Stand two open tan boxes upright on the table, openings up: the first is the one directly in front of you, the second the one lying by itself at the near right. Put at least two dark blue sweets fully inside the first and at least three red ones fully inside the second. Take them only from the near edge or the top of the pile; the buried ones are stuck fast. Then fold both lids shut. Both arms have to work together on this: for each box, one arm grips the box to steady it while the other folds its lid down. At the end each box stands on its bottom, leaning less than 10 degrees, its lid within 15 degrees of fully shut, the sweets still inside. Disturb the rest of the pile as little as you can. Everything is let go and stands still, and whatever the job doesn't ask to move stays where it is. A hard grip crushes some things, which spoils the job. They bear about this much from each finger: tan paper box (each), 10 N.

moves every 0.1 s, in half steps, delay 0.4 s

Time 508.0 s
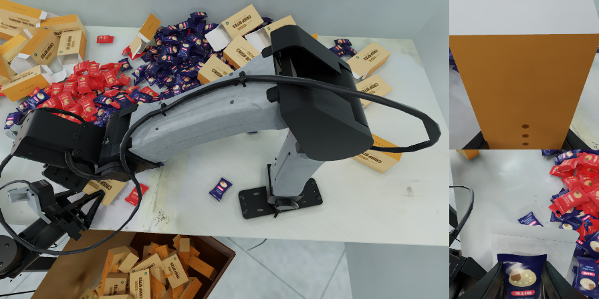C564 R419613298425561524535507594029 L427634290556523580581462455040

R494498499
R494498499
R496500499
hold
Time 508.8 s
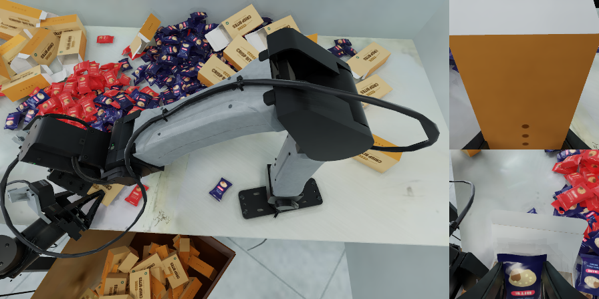C564 R419615297424561523534507594029 L427634290556523580581462455040

R500504498499500498514
R500502498499500498510
R500502500499500498505
R500502500
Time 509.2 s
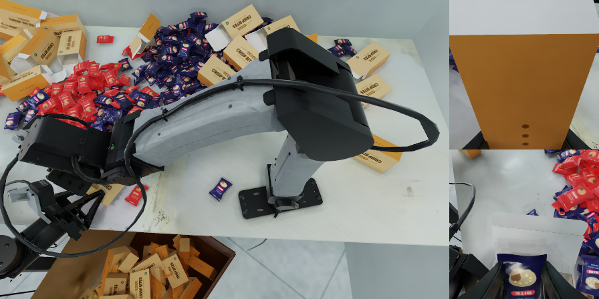C564 R419614297424560523535508594029 L427634290556523580581462455040

hold
hold
hold
R507484496
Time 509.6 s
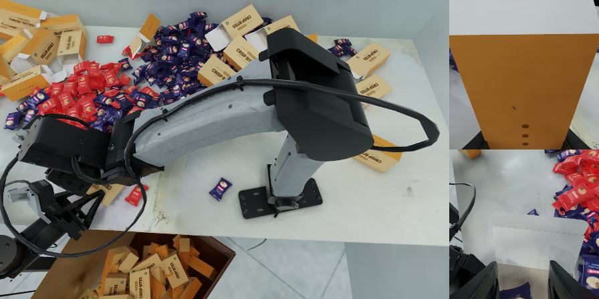C564 R419614297424560523535508593039 L427634290556523580581462455040

R514464493499498498500
R525450500493484496500
R537442509486470497500
R545442519482458498470
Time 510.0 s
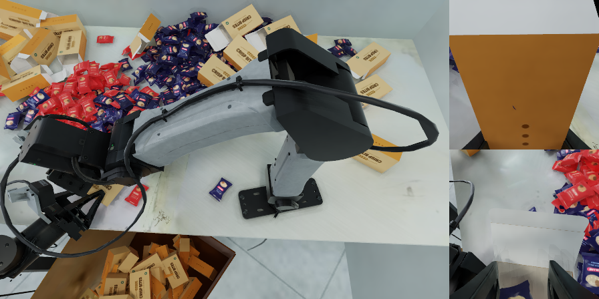C564 R420615297425561523535508593038 L427634290556523580581462455040

R547450524483450496470
R544460513483442496485 L500502502503500505500
R545466501481434495500 L500502502504500507500
R540478498487432501500 L500504502509500515500
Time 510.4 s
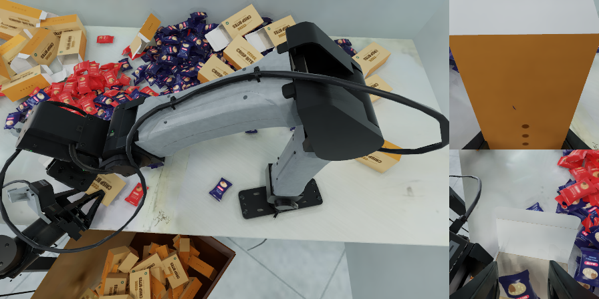C564 R423611298425565515530511595031 L427634290556523580581462455040

R536488495495430505500 L500506502513500522500
R527510492503430511500 L500506502518500527500
R519526497509430515500 L500506502519500532500
R514530501512432519500 L501508502521498532500
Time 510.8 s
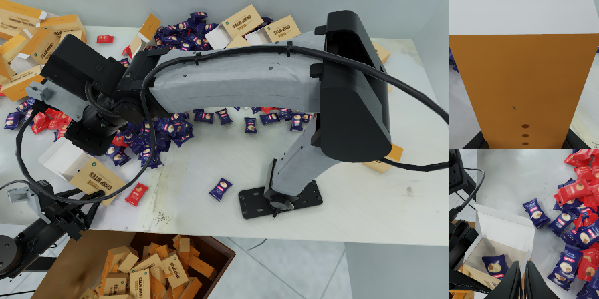C564 R429605306426567495511520597006 L427634290556523580581463454040

R511528505515434522500 L501510504520498534500
R511522505515436524500 L499512504519498532500
R509514504514440526500 L497516505517498531500
R507502496509454521500 L497518503514498526500
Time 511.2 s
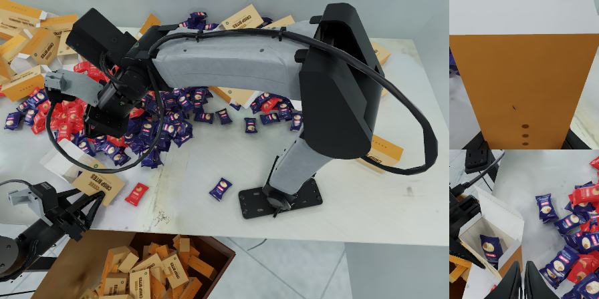C564 R432607310428565474483520597006 L426634289554524581583474452040

R510502494508460518500 L499518504513498524500
R510502494506462516500 L500518502513498524500
R509502496503470513500 L499516504510498519500
R513506499501474511500 L500520502510498519500
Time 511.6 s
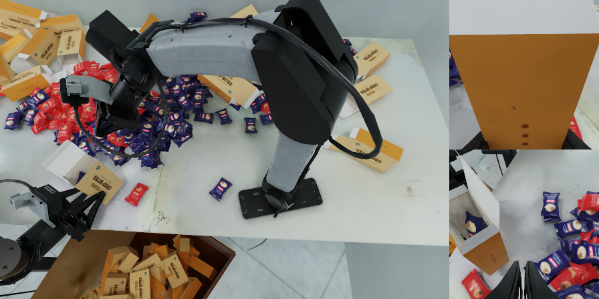C564 R433613314432562461458511590006 L426634290552523582586486450040

R514506495501474511500 L499526504510498519500
R512502493499480510500 L501530502508498517500
R510500492496486507500 L501528502505498512500
R511496488495490505500 L503520503505498505500
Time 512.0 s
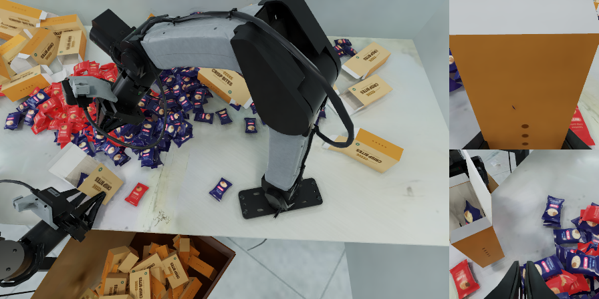C564 R433614315434560454445504584006 L426634290550523583586494450040

R509496488493492502500 L503514503
R509496490494494500500 L503512503
R508496492494496500500 L503510503
R506498493494496500500 L503508503
